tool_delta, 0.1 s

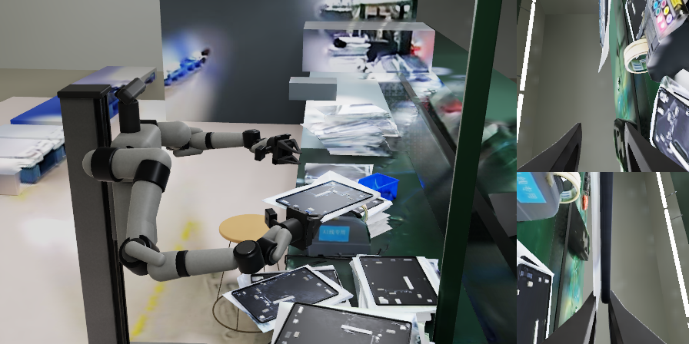R 158 645 1408, 73 1 69, 1 -100 1, 9. L 130 623 1844, 62 10 -78, -7 100 7, 35. Base. Camera 861, 0 34 94, 100 0 0

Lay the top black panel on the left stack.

R510503522500503500491 L506498507501501500501 B500500500
